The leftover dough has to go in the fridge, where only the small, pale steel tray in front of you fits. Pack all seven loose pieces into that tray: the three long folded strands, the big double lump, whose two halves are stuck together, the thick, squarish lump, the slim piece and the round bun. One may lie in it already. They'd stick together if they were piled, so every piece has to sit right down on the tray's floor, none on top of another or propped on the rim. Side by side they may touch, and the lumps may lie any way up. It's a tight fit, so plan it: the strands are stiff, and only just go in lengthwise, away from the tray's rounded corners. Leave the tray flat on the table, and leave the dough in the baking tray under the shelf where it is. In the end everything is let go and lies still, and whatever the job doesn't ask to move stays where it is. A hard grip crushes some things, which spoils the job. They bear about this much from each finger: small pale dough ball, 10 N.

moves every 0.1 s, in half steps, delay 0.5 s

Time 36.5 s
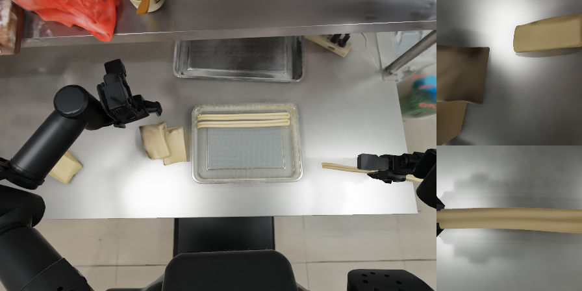C578 R628721272500600499513501599012e629608208 L433697311499600499594502534107e387633245

R363494547502494502490 Le496482508
R361496547502494504490 Le495476510
R364496545502494504490
R364498543502494502490e438594569
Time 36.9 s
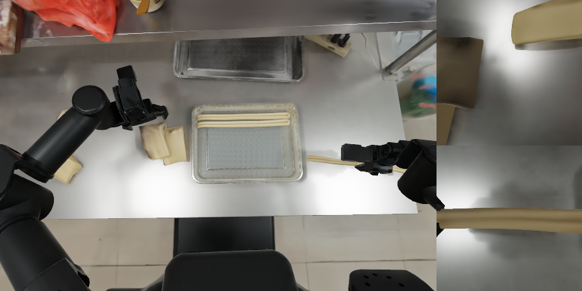C578 R610711278501600499511501599012e629609210 L434708311496600495594506533107e390634249

R364498543500494502490e428582574
R364502541500494504490
R370498545500494502490 Le498476508
R372498544500494500490 Le495474510
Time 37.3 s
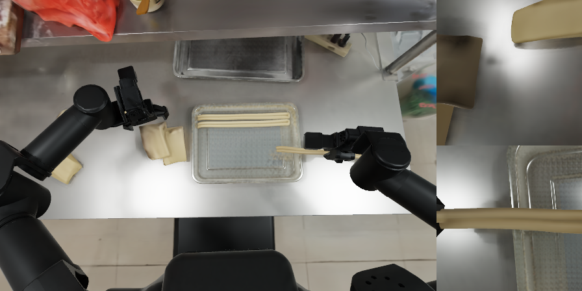C578 R583710287501600500507500600011e623627221 L434709312496600494594506533107e390632250

R372500546502494500490 L494498502
R372502544500494500490
R386512540e402502567
R398518537500496500490e407500553
